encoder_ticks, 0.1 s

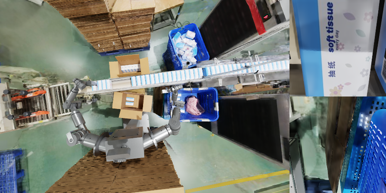R joints 132 -47 -85 -100 37 144 14, 425 -529 372, 2 2 -100, 0 -100 -2, 77. L joints 6 46 -13 -73 -78 102 -44, 619 488 420, 1 0 -100, -1 -100 0, 74. Camera 336 -214 1592, 4 -1 -100, -10 -99 0
3546,1512,1081,908,2469,3682,2210,77,2111,2568,1904,1214,1155,3208,1550,74

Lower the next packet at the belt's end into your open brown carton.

3546,1512,1081,908,2469,3682,2210,77,2126,2566,1908,1215,1161,3193,1552,74
